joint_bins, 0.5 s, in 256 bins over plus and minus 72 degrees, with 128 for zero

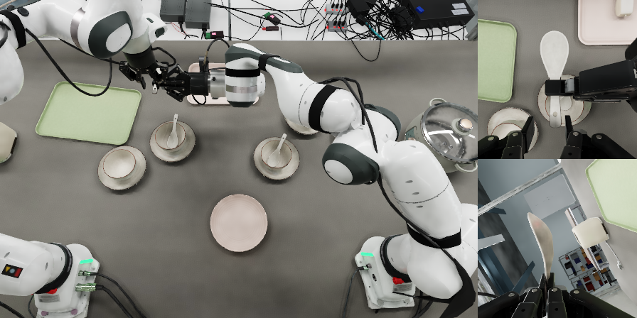R joints 40 59 6 -63 115 130 -17, 550 235 262, 2 100 1, -43 2 -90, 5. L joints -17 6 -13 -107 3 112 -31, 512 239 302, 0 2 -100, 0 -100 -2, 40. Camera -52 2 1039, 39 -4 -92, -3 -100 3

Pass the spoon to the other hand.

128 128 128 128 128 128 120 0 128 128 128 128 128 128 128 114
